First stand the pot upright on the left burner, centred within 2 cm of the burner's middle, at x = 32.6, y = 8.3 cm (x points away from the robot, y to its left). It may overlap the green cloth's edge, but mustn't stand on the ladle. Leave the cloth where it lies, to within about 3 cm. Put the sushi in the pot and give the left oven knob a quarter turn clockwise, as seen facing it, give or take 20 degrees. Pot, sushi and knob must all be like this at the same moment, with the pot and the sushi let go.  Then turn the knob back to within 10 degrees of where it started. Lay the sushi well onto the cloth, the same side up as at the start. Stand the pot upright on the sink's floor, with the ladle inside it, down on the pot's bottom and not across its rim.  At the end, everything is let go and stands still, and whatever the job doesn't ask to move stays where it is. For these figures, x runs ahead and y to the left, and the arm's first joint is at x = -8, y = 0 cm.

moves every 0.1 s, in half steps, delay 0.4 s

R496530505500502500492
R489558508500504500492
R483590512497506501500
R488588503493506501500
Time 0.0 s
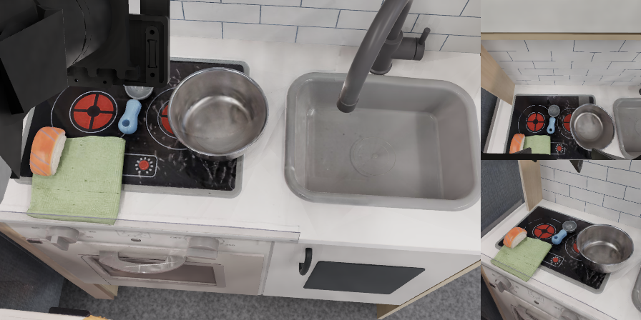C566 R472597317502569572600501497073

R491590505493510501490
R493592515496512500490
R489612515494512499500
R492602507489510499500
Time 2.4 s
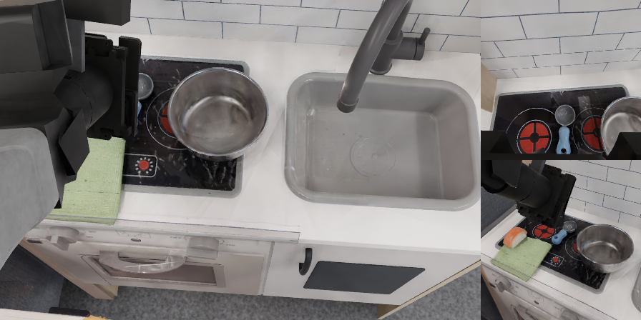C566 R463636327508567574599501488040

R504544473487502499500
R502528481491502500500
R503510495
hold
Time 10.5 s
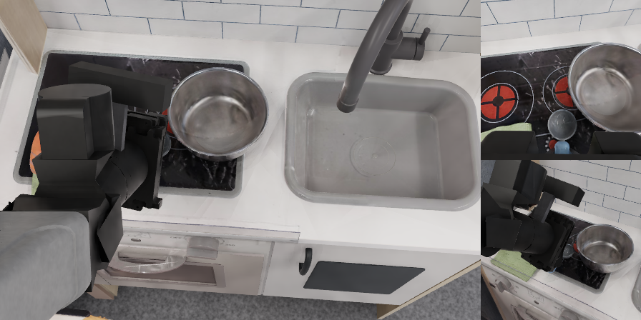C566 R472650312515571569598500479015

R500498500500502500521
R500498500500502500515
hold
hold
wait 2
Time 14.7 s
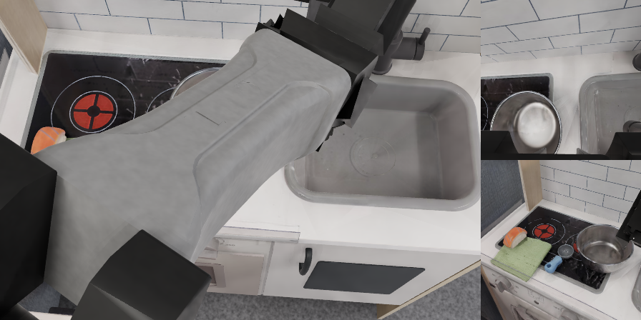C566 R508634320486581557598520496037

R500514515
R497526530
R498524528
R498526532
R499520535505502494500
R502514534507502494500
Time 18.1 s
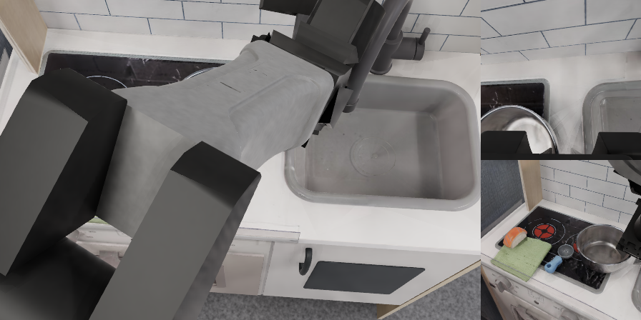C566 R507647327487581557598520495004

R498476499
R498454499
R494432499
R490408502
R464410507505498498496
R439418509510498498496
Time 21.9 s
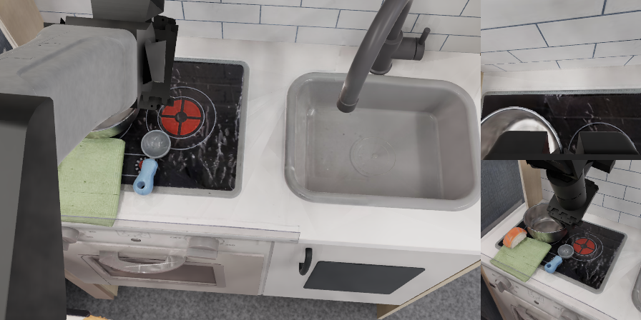C566 R468647335488582556598518495004

R501504498
R501504498
R499504497
R499504497
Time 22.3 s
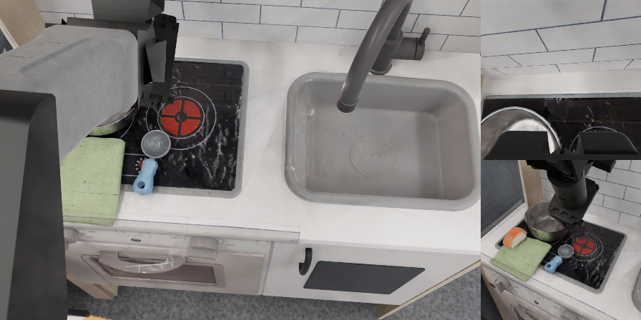C566 R468647336488581557598518495004

R499504497
R499502497
R499502497
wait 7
R501502498498498499524
R501502498498498499524
R501502498498500499521
R500490500
R502480505
R502480505
R502482505
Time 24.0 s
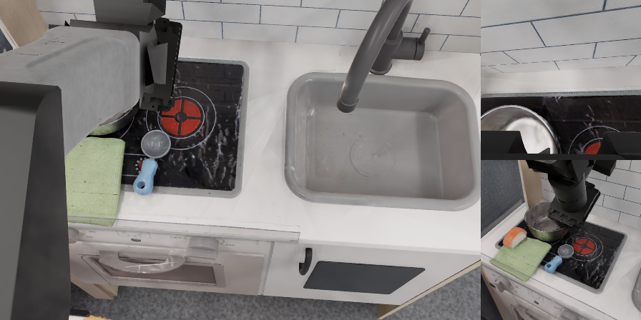C566 R468650335488583555598518495029

R506448501
R512414497
R498392481506500496506
R483382475507500494506
R460418457504500491518
R443458447499500488514
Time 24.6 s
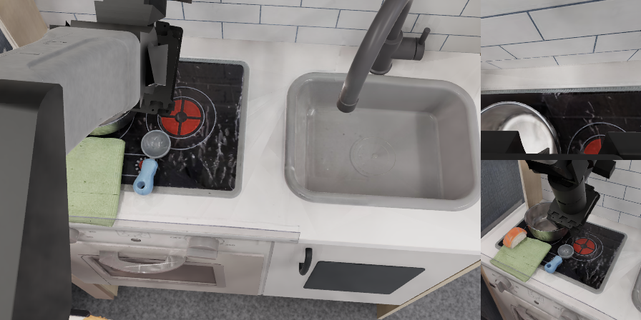C566 R467645333488584553598518494029

R432492437495502487507
R455514441491506491500
R462522440492510489504
R462520445494512489505
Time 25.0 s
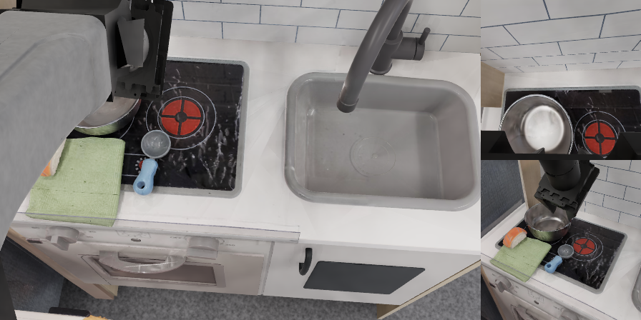C566 R463631330489580558599515498051

R455516441497512488500
R459510456500510491500
R470510464502512492500
R479514468502512492500
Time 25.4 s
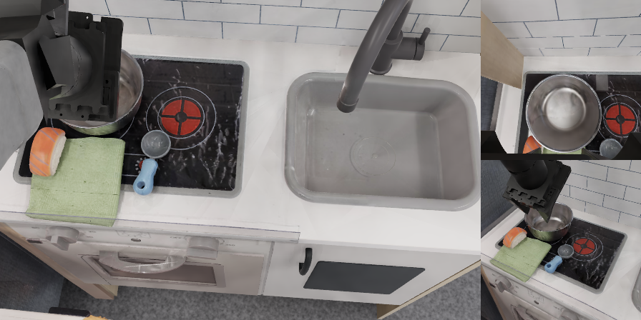C566 R452634320493584554600509498053

R483516470502512492500
R480512473502510492500
R484508482503508495500
R490504484503508495500
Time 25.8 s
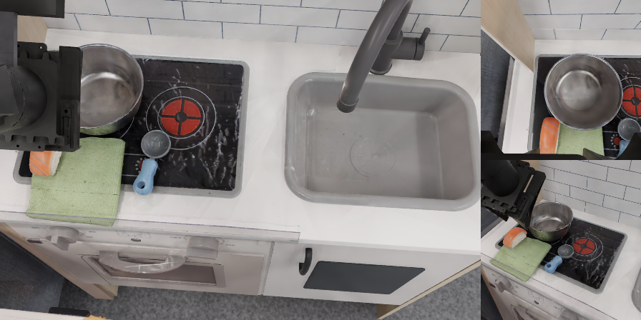C566 R446635314497584554600506498053

R494506484502508496500
R494506484502508496500
R493506481502506496500
R493506481502506496500
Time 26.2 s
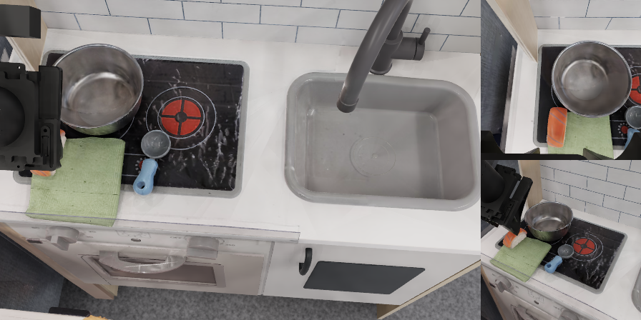C566 R442637311500585553600502497053

R496506485
R501504489
R504502491
R505502494
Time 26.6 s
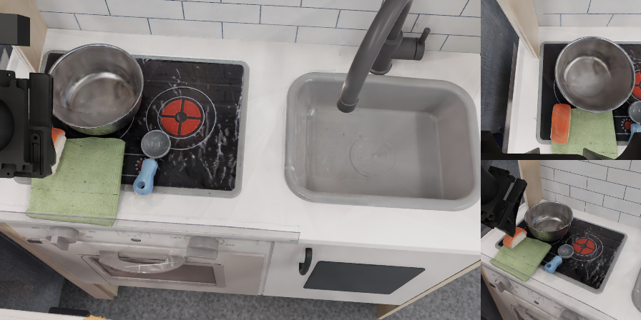C566 R440638309501584554600501496053

R503502493
R503502495
R502502496
hold
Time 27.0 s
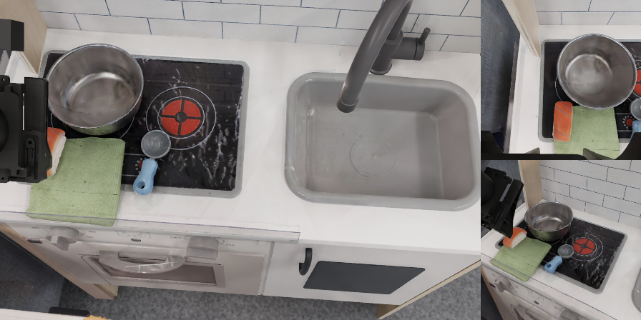C566 R440638309503584554600501494053

hold
hold
hold
R500512518500502500500
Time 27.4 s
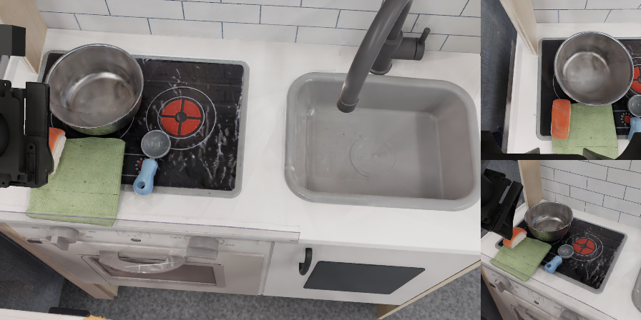C566 R440638308504584554600500493053

R504526535500504500500
R503526537
R501532545502504501500
R500526553505506503500
R499522559507506503500
R497514554507504503500
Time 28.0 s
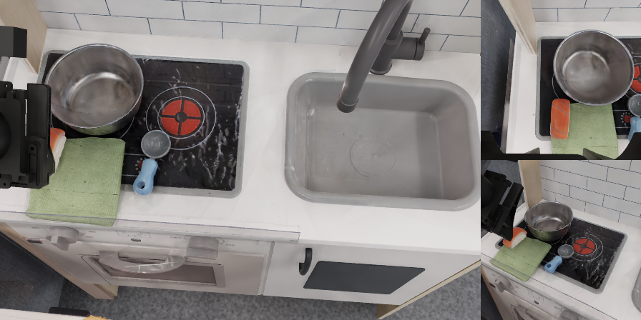C566 R441641308505585552600499492053

R494510550509502504500
R492506551511502505500
R492510549511502505500
R493508543509500504500
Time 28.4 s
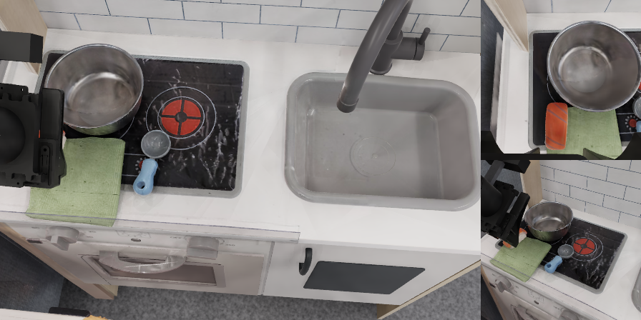C566 R442646310507586550600498490053

R494510541507500503500
R496514538507500503500
R497520536
R496516531
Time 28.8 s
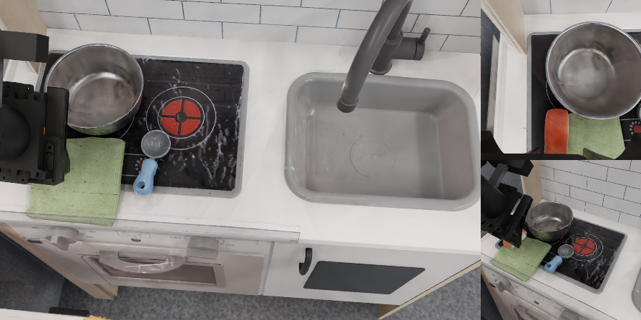C566 R441647312506585552599499490053

R498512528
R497510525
R499512522
R499512522
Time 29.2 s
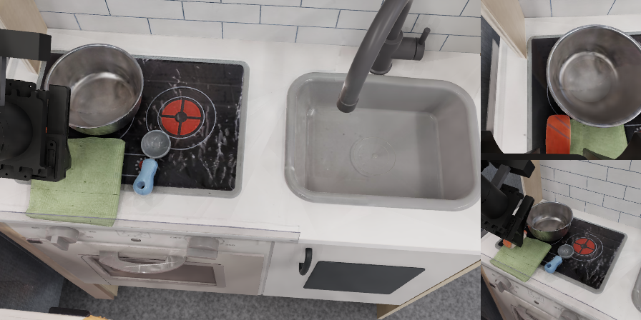C566 R441649314506585553599499489053

R500512520
R499508517
R497500516
R494496513
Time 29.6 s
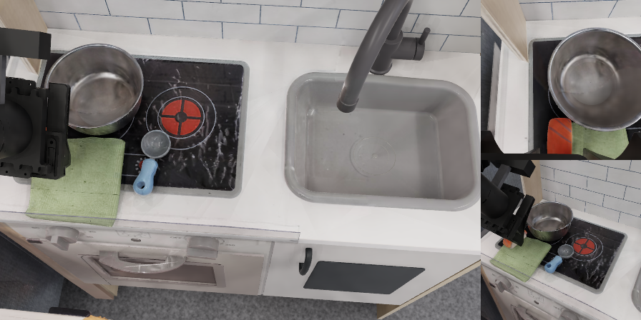C566 R441649315506584554599500489053

R496496509
R496498505
R496498503
R496498503
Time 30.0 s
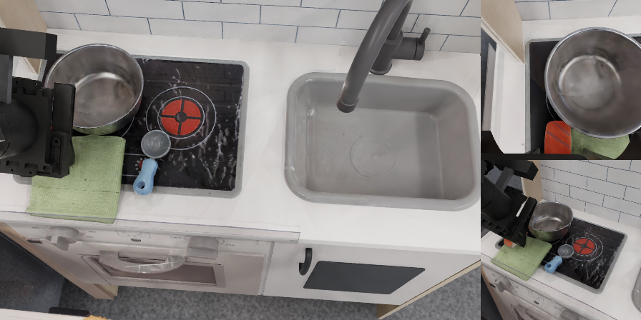C566 R441650316507584554599500488053

R496498503
hold
hold
hold
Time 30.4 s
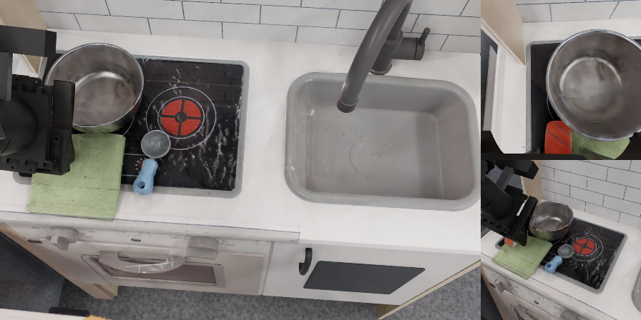C566 R441650317506584554599500489053

hold
R501496498
R501492498
R501492498500500500465
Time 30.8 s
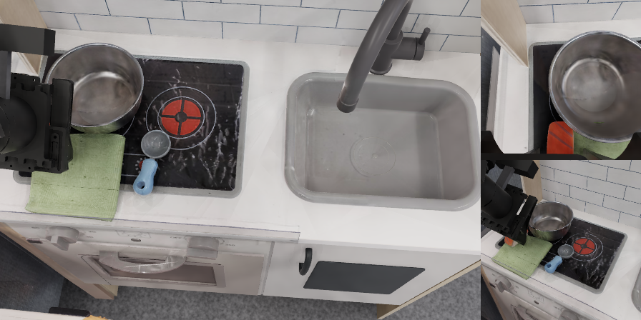C566 R441650317505584554599501489053

R502494496498500499465
R502496496498500499478
R503496495498500499494
R503498493498500499494
R503498493498500499493
R493480477
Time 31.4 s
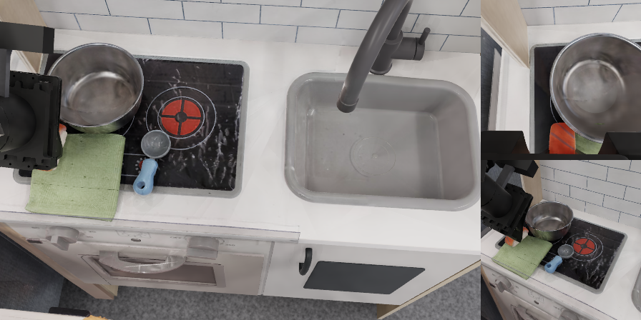C566 R440650318505583555599501489025

R480464462
R479432459498490499490
R478402466501482498490
R511400505501478498504
R536410537501472498500
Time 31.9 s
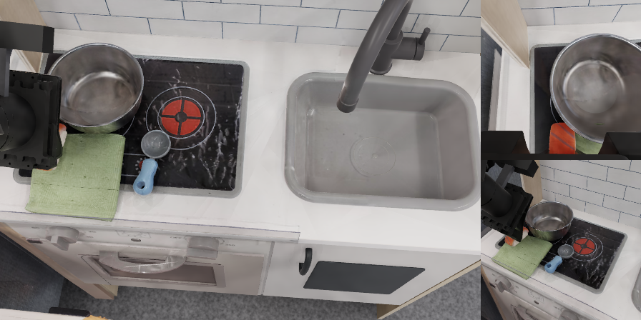C566 R439648316504584554600500491025

R554446550496472498500
R564476547493472497500
R551500542489470495490
R541528539486466496490
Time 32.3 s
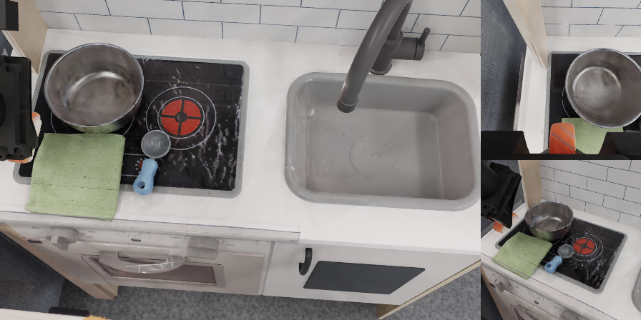C566 R438634319498582557600502500025

R539540540488466497504
R536542537490468498500
R524552529494468499500
R508556521498468499500
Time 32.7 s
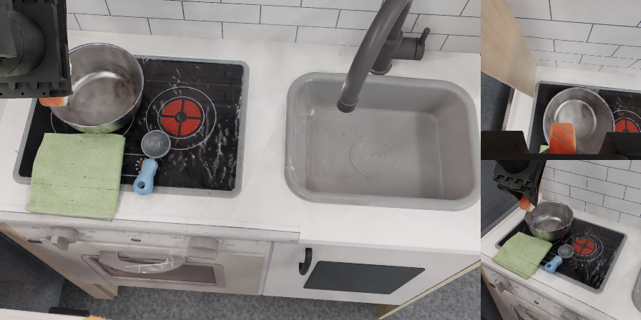C566 R451630331493582557599501510025

R498552514502470501490
R492550512504472502490
R495550506502476501504
R496554498500480500500
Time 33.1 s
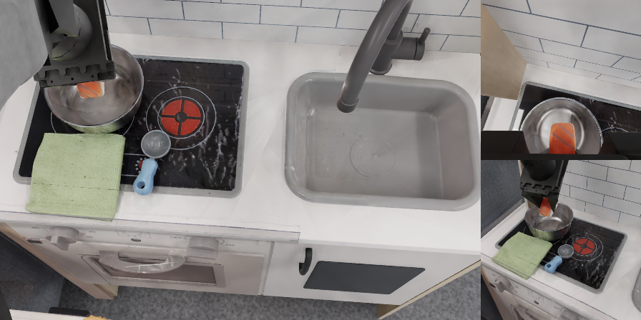C566 R456637334488585551598501521025

R498556490498482499500
R497546488498488499500
R499540488497492501490
R499538493
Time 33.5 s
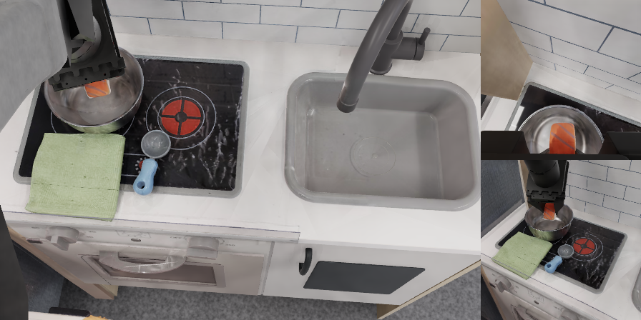C566 R455641337481584552594501533025

R500542491497498501504
R500546487
R500546485
R500540487496498500490
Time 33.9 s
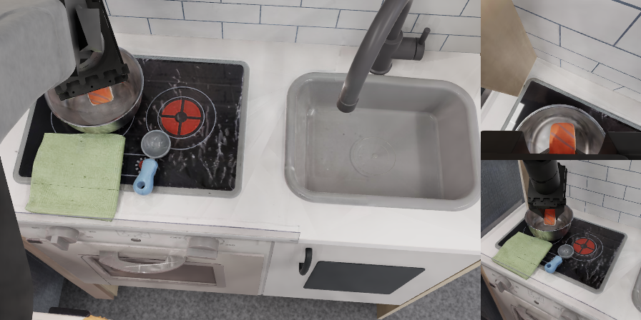C566 R455644337478583551593501538025

R500532487
R500528487496498498504
R500526485
R500526485
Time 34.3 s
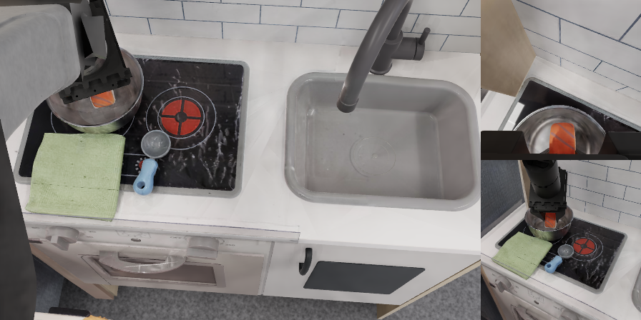C566 R455647337478583551592501538025

R500528485496500500490
R500524487
R500516491497500501504
R499506497
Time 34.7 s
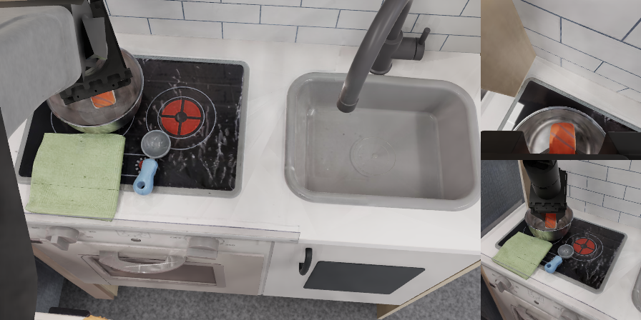C566 R455648336478583551592501539025

hold
R499496502502500501490
hold
R500498500500500500504
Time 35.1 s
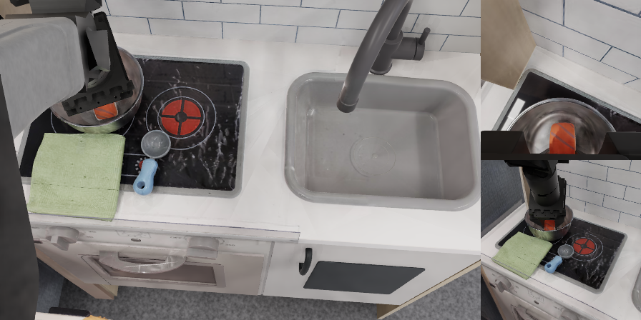C566 R455650335478584549592502539025

hold
R500498500500500500536
R500498500500500500536
R500498500500500500526
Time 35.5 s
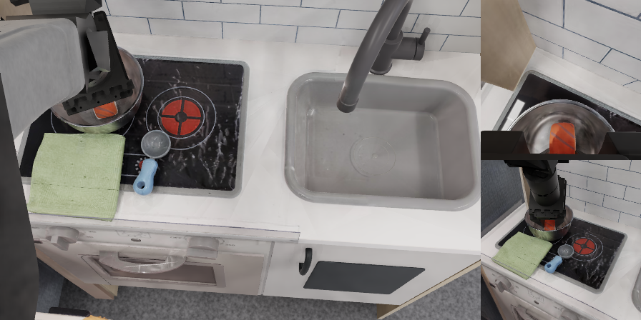C566 R455650335478584549592502539025

R501498498500502500505
R503500495
R502500496
R502500496
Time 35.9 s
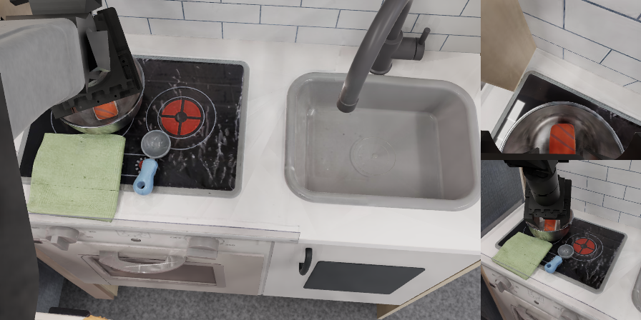C566 R455650336477583550592502539059

R496500494
R493502492
R488502488
R486502487
R486500487
R486502487
R488502488
R490502489
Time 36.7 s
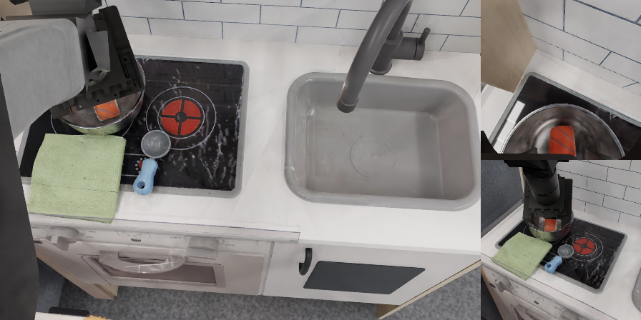C566 R455650336477583551592502539059

R492502489
R492502489
R492502489
R495500491
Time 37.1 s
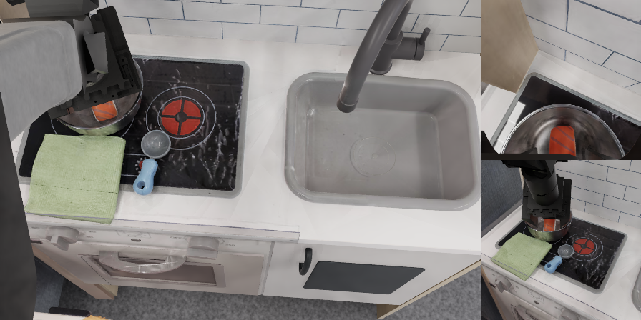C566 R454650335477583551592502539059

R499500493
R502500496
R502500496
R504500497
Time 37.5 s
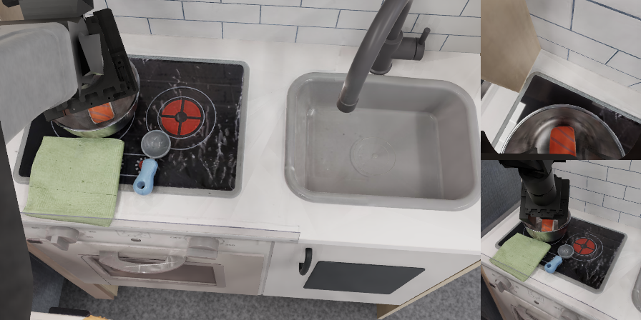C566 R453650335477583550592502539059

R503496499498500499485
R502492501498500499485
R501466503498500499493
R501440512503498499507
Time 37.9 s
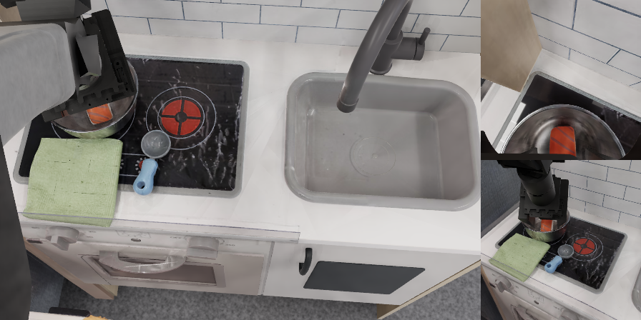C566 R453650334477583550592502538059

R500414515504494497500
R499392522509490495500
R493388510513478486493
R488396492514464475493
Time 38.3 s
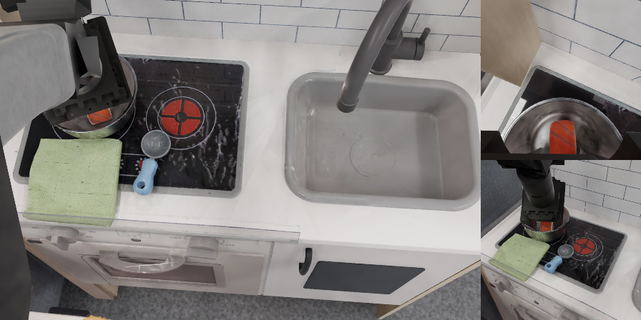C566 R453650331478586546592503538045

R483426461510456469487
R481450445509452467492
R485472433510452465484
R491490421506452463495
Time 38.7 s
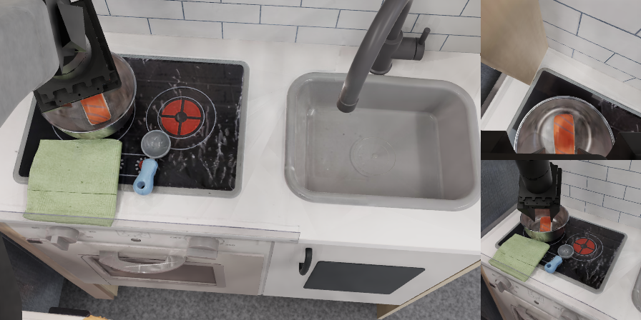C566 R452639330479587545590499544034

R491494425507452461486
R488492431509452462500
R487494439511452463493
R484498440510452465500
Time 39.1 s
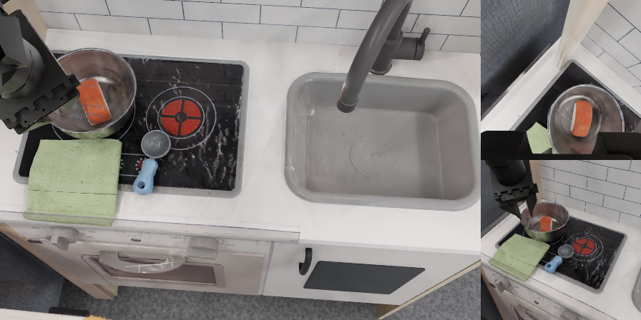C566 R448635317481589542576486564009

R485508442510454465495
R484514444510454465500
R483520450512454466500
R479524459513456468500
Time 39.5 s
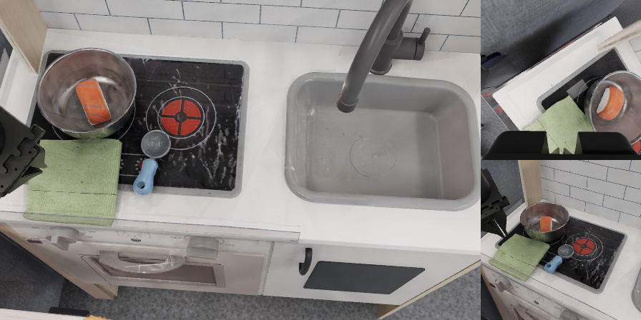C566 R444637302487592538554474580000

R480536486514458471500
R478544514515462476500
R477528536517474488500
R475532544515484496500
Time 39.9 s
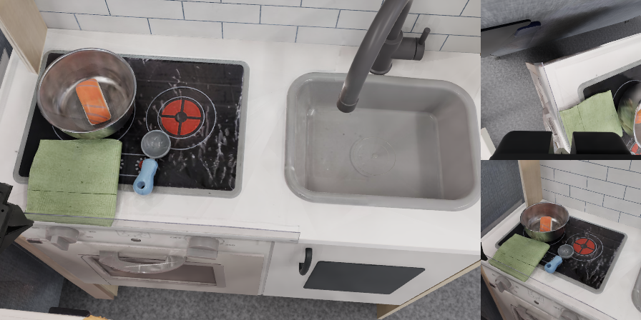C566 R443644286497594534522468592000

R473528549516490503500
R471532548515492507500
R474526541513494506500
R474518541514494509500
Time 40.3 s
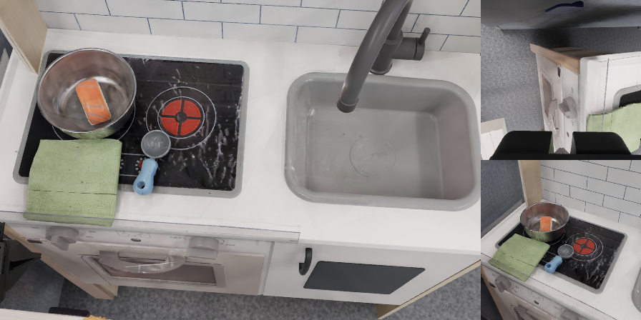C566 R444650285503594534508466594000

R474514541514496509500
R476514537512496508500
R477516536510496507500
R479514535508496506500
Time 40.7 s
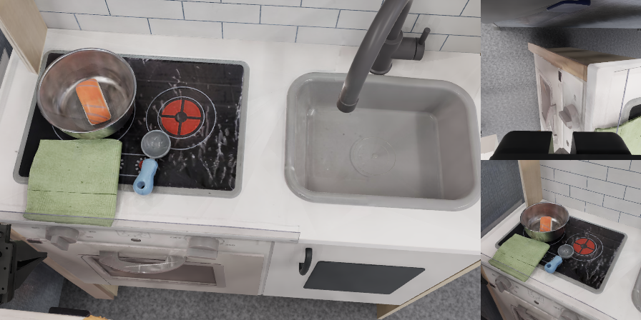C566 R443656286503593535507465593000

R480514533508496506500
R480514533508496506500
R481508531508496506500
R482504529508496506500
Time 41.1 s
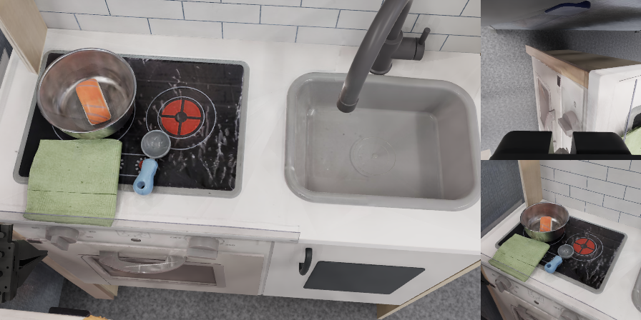C566 R442659287502593536507464593000

R482500529508496506500
R485498528508496506500
R485498528506496505500
R486498526506496505500
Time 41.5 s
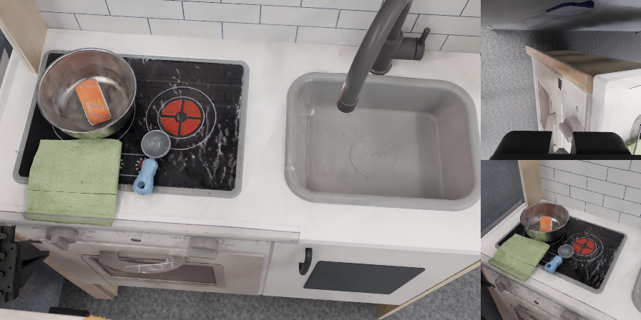C566 R442661288501593537507463593000

R486498525506498505500
R487496518505498504500
R487496514
R489496510
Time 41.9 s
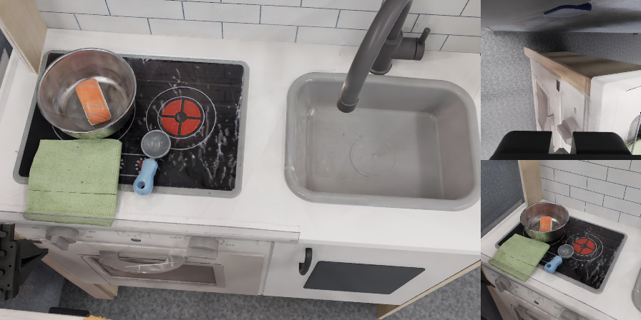C566 R442661289500592538506462592000

R492496507
R492496507
R494496504
R495498502
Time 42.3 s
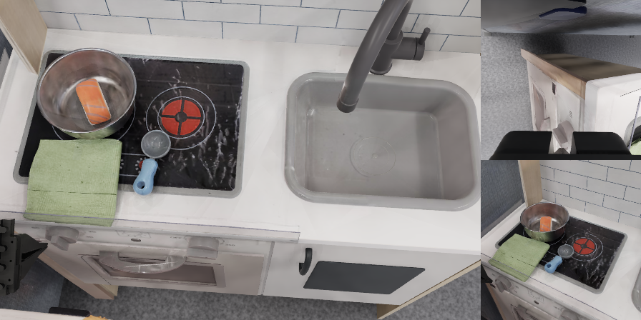C566 R441661291499592539505461592000

hold
hold
hold
hold
